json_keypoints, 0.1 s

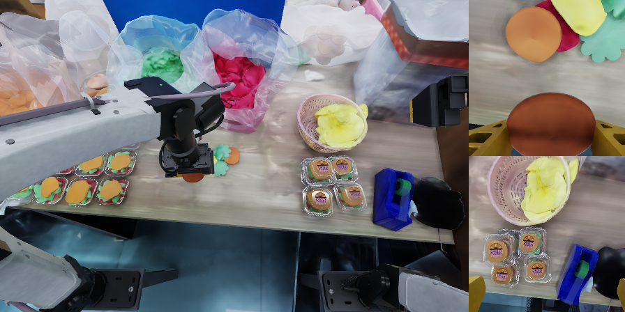R 274 -351 310, 44 0 -90, 3 -100 1, 94. L 256 98 96, -1 0 -100, 9 -100 0, 52. Camera 53 -3 569, 46 0 -89, 1 -100 1
{"right": {"points": [220.7, -351.1, 417.3, 272.1, -293.8, 308.9, 275.5, -407.7, 310.3]}, "left": {"points": [257.2, 98.1, 215.9, 259.7, 62.4, 95.9, 252.9, 134.0, 96.0]}}

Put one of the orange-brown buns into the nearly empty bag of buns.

{"right": {"points": [220.6, -351.1, 417.4, 272.1, -293.8, 309.1, 275.5, -407.7, 310.5]}, "left": {"points": [258.4, 101.4, 216.6, 260.9, 68.3, 96.4, 254.4, 135.4, 96.7]}}
